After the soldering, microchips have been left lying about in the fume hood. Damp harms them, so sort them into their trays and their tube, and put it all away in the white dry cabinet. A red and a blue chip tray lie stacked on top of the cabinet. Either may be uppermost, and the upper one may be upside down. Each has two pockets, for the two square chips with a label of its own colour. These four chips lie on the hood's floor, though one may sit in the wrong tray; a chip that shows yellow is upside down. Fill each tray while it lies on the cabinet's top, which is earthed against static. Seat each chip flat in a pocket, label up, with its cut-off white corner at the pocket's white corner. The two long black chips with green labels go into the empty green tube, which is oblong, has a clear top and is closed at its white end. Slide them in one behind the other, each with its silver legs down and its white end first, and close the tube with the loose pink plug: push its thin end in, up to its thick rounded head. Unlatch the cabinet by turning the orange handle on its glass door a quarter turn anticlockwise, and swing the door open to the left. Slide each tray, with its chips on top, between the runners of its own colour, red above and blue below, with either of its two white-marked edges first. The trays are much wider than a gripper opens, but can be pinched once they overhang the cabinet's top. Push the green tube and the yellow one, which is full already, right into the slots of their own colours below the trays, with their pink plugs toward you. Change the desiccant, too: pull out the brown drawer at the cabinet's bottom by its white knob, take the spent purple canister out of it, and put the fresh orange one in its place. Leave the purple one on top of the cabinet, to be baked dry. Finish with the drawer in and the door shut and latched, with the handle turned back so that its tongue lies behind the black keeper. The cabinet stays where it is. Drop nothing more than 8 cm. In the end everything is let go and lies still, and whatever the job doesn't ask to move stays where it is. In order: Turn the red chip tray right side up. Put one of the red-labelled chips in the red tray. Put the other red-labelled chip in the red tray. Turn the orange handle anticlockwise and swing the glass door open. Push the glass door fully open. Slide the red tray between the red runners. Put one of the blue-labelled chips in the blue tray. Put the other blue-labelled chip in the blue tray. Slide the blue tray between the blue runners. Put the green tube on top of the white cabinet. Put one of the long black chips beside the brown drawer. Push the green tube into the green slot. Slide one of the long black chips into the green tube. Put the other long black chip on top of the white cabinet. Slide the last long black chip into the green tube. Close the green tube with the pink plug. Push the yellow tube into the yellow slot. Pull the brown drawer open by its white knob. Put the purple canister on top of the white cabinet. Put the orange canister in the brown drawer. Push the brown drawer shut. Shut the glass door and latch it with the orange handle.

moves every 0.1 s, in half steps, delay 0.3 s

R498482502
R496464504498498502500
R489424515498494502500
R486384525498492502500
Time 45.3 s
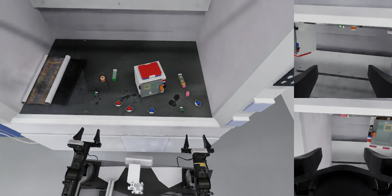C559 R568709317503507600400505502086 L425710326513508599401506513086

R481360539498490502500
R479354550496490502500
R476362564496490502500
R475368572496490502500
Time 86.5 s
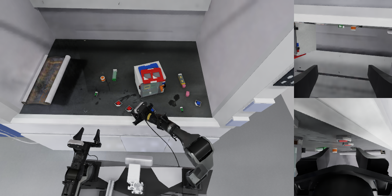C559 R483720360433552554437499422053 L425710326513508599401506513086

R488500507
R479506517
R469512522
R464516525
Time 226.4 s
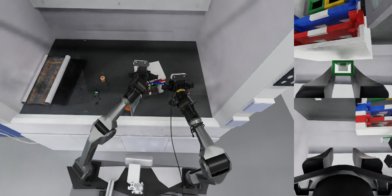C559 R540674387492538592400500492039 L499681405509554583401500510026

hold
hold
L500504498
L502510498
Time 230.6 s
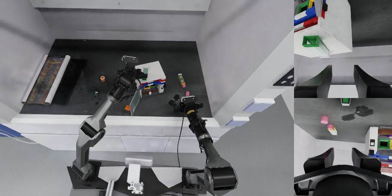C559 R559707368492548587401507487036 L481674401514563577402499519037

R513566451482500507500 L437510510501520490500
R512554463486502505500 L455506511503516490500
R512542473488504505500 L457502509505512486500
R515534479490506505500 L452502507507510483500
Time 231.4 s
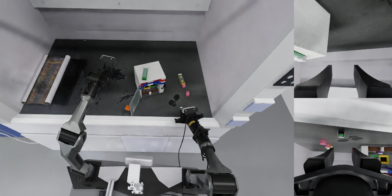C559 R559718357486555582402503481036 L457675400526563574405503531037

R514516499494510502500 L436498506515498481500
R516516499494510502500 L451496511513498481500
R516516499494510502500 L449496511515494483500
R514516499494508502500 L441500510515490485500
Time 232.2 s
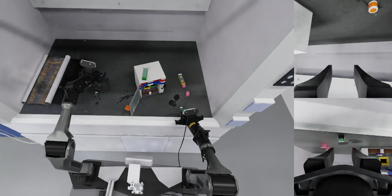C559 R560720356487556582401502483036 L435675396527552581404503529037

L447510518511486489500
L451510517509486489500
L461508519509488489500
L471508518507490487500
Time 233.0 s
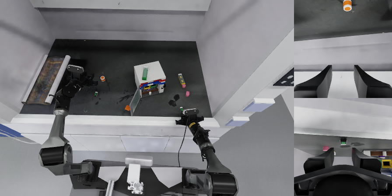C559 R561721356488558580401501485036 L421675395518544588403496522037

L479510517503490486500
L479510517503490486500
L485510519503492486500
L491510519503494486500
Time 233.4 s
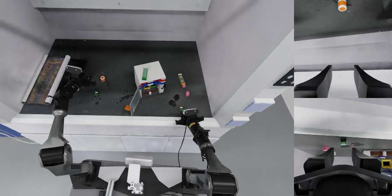C559 R561721356488558580401501485036 L418676395516543589402494520037

L495510518501494484500
L495508518501494484500
L495508520501494484500
L495508520501494484500
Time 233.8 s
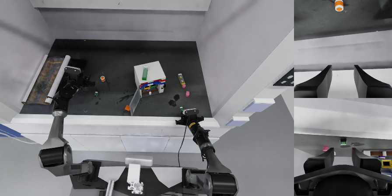C559 R561721356488558580401501485036 L417676395515543589402493520037

L495508518501496486500
L497510514499498488500
L501506508499498492500
L502502504
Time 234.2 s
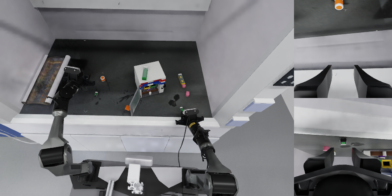C559 R561721356488558580401501485036 L416676396515541590402497517037

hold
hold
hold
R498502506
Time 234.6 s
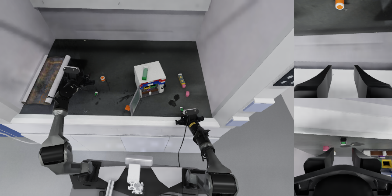C559 R561721356488558581401501485036 L415677397515541590401500516037

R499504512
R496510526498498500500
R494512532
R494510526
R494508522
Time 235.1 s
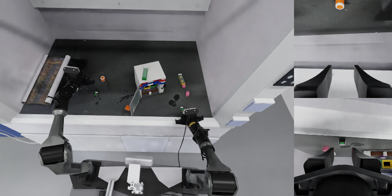C559 R561722357488559580401501485036 L415677397515541590401500516037

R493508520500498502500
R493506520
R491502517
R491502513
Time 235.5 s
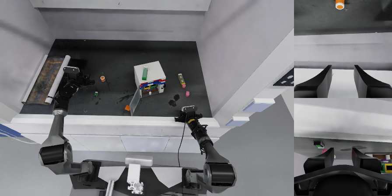C559 R561725361489561579401501484036 L415677397515541590401500516037

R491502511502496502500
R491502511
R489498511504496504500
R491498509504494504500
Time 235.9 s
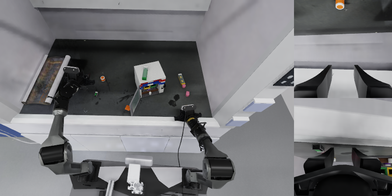C559 R561728363489563577401501485036 L415677397515541590401500516037

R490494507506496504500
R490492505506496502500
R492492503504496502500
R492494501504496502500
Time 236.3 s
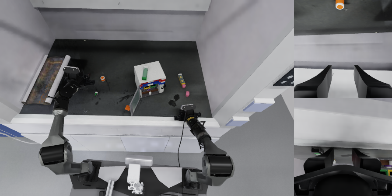C559 R561729364488563577401500485036 L415677397515541590401500516037

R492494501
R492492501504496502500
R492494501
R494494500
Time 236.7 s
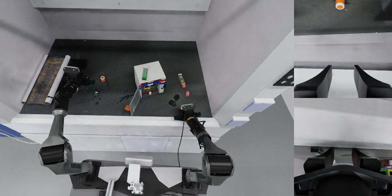C559 R561729365488563577401501484036 L416677397515541590401500516037

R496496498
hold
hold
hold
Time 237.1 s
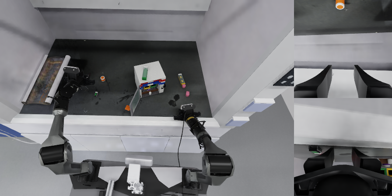C559 R560729365487561578401500483036 L416677397515541590401500516037

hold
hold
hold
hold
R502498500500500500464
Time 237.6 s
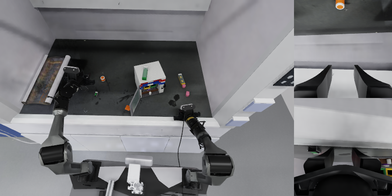C559 R559729365486562578402500483036 L416677397515541590401500516037

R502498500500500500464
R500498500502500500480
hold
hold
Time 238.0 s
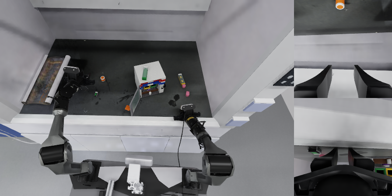C559 R560729365486562577402500483001 L416677397515541590401500516037

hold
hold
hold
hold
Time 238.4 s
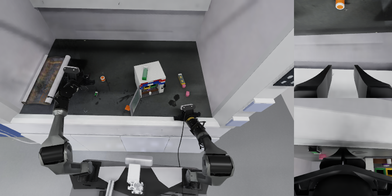C559 R560729365487561578401500483000 L416677397515541590401500516037

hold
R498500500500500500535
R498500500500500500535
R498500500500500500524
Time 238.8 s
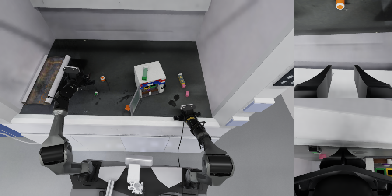C559 R560729365487561578401500483000 L416677397515541590401500516037

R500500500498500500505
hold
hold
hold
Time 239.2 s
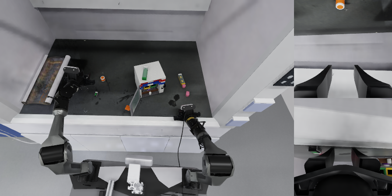C559 R560729365487561578401500483034 L416677397515541590401500516037

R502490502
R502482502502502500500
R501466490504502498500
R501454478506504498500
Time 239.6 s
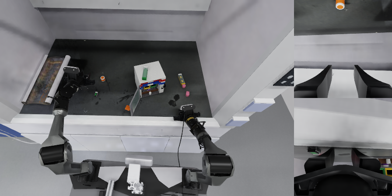C559 R559729364486562578401499483034 L416677397515541590401500516037

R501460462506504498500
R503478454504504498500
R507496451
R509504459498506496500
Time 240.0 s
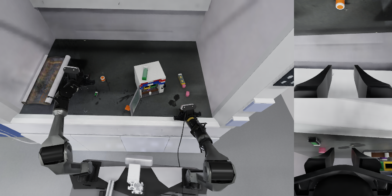C559 R558721362486557581401500483034 L416677397515541590401500516037

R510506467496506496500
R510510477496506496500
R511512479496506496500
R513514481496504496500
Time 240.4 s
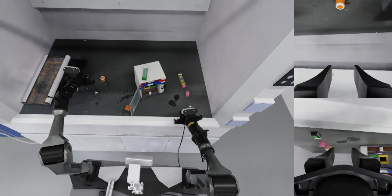C559 R558718355487555582401501484034 L416677397515541590401500516037

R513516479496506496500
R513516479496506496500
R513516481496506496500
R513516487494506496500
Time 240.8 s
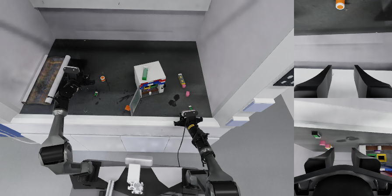C559 R558717352487554583401501484034 L416677397515541590401500516037

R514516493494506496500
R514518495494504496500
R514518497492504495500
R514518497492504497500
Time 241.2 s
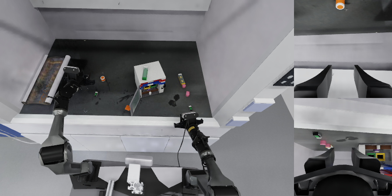C559 R558717350487553584401501485034 L416677397515541590401500516037

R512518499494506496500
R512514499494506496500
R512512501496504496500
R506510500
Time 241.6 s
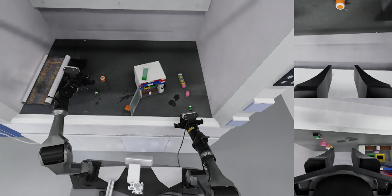C559 R558717350487554583401501484034 L416677397515541590401500516037

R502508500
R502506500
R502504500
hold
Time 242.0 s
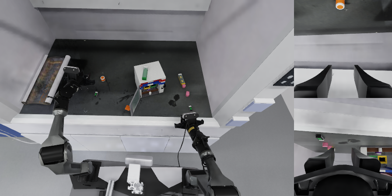C559 R559718350489555583401502486034 L416677397515541590401500516037

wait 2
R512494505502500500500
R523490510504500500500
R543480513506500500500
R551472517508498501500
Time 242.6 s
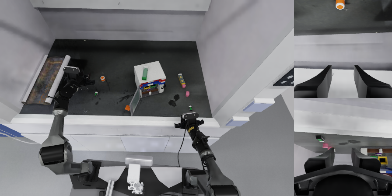C559 R560719350491556582401502487034 L416677397515541590401500516037

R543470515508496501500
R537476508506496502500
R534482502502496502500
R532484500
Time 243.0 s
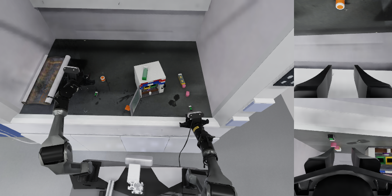C559 R569717351492554583401504488034 L416677397515541590401500516037

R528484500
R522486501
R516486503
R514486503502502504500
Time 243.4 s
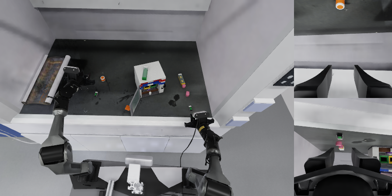C559 R575716350490555583401505485034 L416677397515541590401500516037

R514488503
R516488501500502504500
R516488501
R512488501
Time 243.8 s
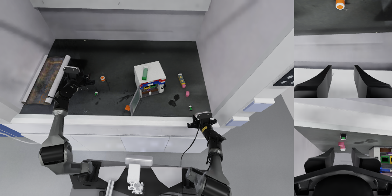C559 R577716350490556582401505485034 L416677397515541590401500516037

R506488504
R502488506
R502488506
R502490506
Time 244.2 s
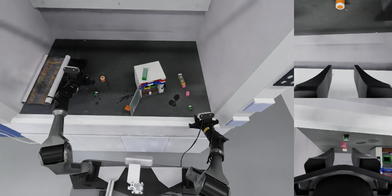C559 R579716349490556583401503486034 L416677397515541590401500516037

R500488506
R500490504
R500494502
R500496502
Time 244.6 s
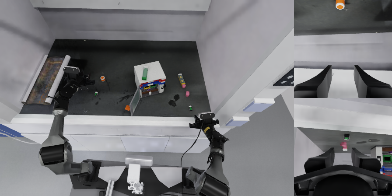C559 R579716349490555583401503486034 L416677397515541590401500516037

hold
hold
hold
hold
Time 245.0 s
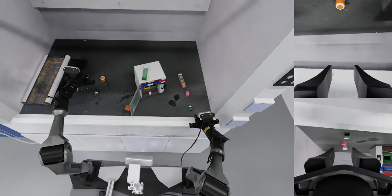C559 R579715350490555583401503486034 L416677397515541590401500516037

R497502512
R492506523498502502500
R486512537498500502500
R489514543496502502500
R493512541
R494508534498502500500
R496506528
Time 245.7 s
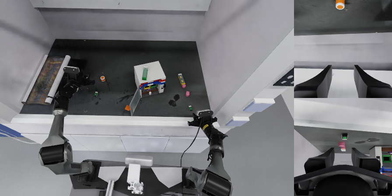C559 R577717354487557582401501484034 L416677397515541590401500516037

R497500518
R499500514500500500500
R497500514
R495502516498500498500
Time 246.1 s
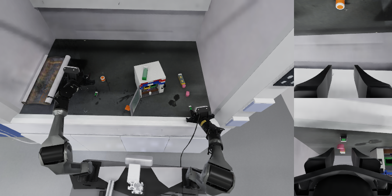C559 R576720359487558580401500484034 L416677397515541590401500516037

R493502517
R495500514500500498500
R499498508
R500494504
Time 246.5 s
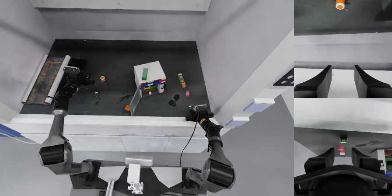C559 R575721362486559579401500483034 L416677397515541590401500516037

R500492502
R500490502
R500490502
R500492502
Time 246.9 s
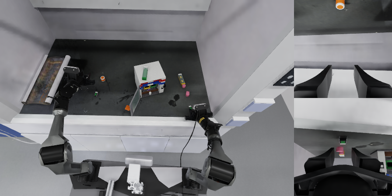C559 R575722362486560579401500483034 L416677397515541590401500516037

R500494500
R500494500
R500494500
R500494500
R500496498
